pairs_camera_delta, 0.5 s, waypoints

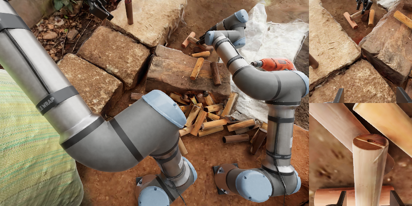R 317 -441 1127, -54 10 84, -52 74 -42, 58. L -173 -339 582, 43 4 90, 42 88 -24, 67. Camera 924, 7 -30 -95

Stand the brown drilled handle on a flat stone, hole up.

R: position x=-17 y=+6 z=+29 rotation rx=-0.3 ry=+0.0 rz=+0.1 grip=+1 | L: position x=+0 y=+0 z=-1 rotation rx=+0.0 ry=+0.2 rz=+0.0 grip=-1
